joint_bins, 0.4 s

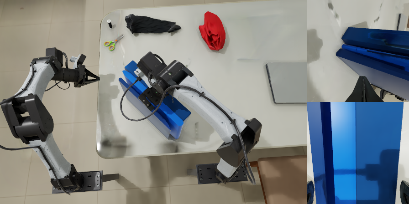R joints 41 107 108 -76 0 0, 304 -47 262, 19 17 -97, 66 -75 0, 98. L joints 6 126 100 -62 56 2, 438 215 170, 10 -82 -57, 1 -57 82, 0. Camera 26 -32 952, 34 -1 -94, -6 -100 -2

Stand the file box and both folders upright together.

128 99 122 134 128 128 255 128 128 128 128 128 128 0
